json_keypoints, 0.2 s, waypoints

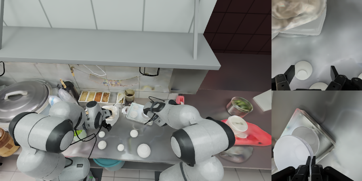R 463 -180 134, 28 28 -92, -84 -39 -37, 5. L 357 206 67, -3 -11 -99, -31 -94 11, 76. Camera -130 -54 1144, 65 1 -76, 4 -100 2
{"right": {"points": [429.2, -213.1, 243.8, 473.3, -174.8, 138.2, 452.4, -184.5, 128.9]}, "left": {"points": [359.9, 218.9, 186.7, 341.6, 160.5, 72.8, 371.9, 251.2, 62.1]}}

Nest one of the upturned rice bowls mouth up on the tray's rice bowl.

{"right": {"points": [438.4, -203.5, 232.9, 482.1, -171.5, 125.3, 465.2, -179.9, 117.9]}, "left": {"points": [347.9, 230.0, 171.6, 328.9, 179.1, 54.3, 361.5, 269.6, 49.3]}}
